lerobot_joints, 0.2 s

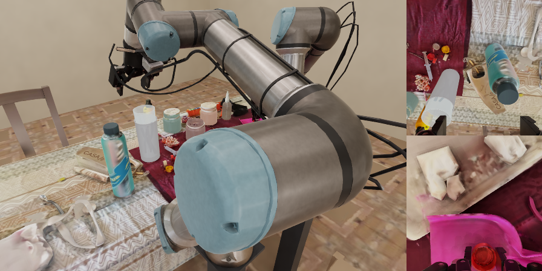R joints 52 -75 121 -136 -90 -95, 461 -444 35, -1 0 -100, -83 55 1, 32. L joints 73 -127 112 -103 -83 -17, 371 314 425, 47 -1 -88, -3 100 -2, 87. Camera -324 626 688, 66 -56 -50, -65 -76 0
{"right_j1.pos": 51.7, "right_j2.pos": -75.1, "right_j3.pos": 120.8, "right_j4.pos": -135.6, "right_j5.pos": -90.1, "right_j6.pos": -94.6, "right_grip.pos": 36, "left_j1.pos": 73.3, "left_j2.pos": -126.5, "left_j3.pos": 111.7, "left_j4.pos": -102.6, "left_j5.pos": -82.5, "left_j6.pos": -16.6, "left_grip.pos": 100}

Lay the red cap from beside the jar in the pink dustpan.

{"right_j1.pos": 51.7, "right_j2.pos": -74.6, "right_j3.pos": 121.0, "right_j4.pos": -136.3, "right_j5.pos": -90.2, "right_j6.pos": -94.7, "right_grip.pos": 0, "left_j1.pos": 73.3, "left_j2.pos": -126.5, "left_j3.pos": 111.7, "left_j4.pos": -102.6, "left_j5.pos": -82.5, "left_j6.pos": -16.6, "left_grip.pos": 100}
